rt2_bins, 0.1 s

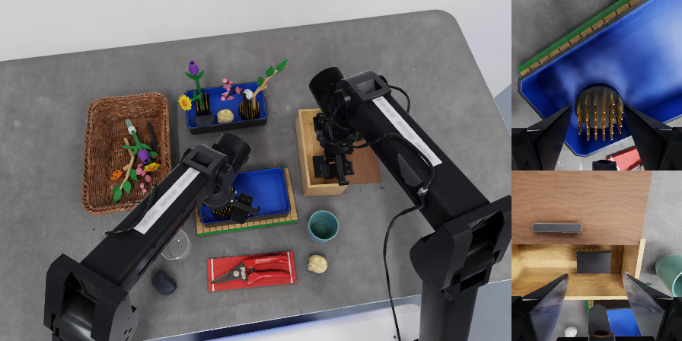R 417 -190 89, -1 -1 -100, -100 6 1, 64. L 354 50 29, -1 0 -100, -49 -87 0, 64. Camera 161 0 743, 36 -5 -93, -13 -99 0

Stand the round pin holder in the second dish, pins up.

0 128 128 121 128 127 128 69 128 128 129 128 128 128 49
